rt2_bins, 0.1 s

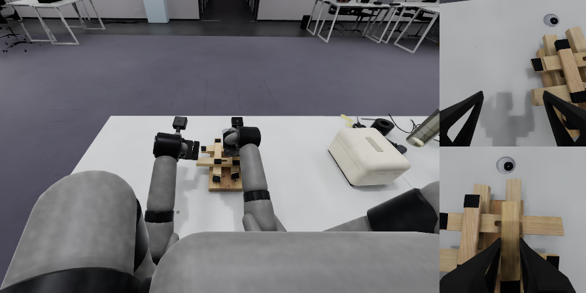R 555 -5 99, 57 2 -82, 3 -100 -1, 27. L 529 194 126, 64 -9 -76, -13 -99 0, 89. Base. Camera 63 61 633, 69 0 -72, 0 -100 0

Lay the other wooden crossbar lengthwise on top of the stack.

0 130 130 129 129 128 127 217 128 128 128 128 128 128 0 128 128 128
